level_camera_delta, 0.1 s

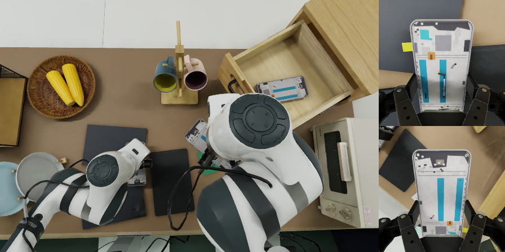R 91 575 35, 1 100 -3, 64 2 77, 76. L -179 815 -17, -1 100 3, 100 1 6, 76. Camera 873, 3 99 16, 100 -3 0

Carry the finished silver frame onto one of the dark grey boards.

R464560459503537500484 L422493535497510499484
